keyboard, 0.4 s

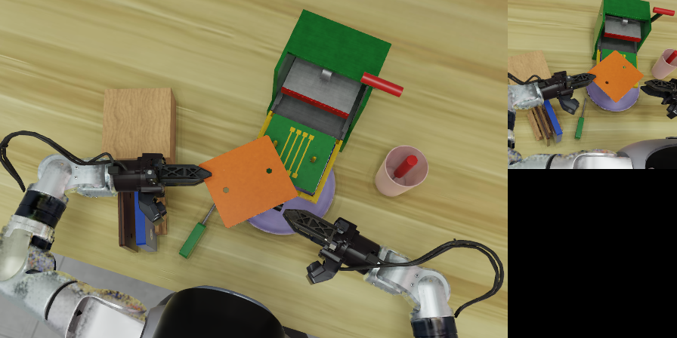R 55 767 136, -87 0 49, 0 100 -1, 23. L -76 774 201, 100 2 2, 2 -100 1, 3. Camera 978, 0 97 26, 100 0 0

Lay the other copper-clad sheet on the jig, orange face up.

L> d1 x3
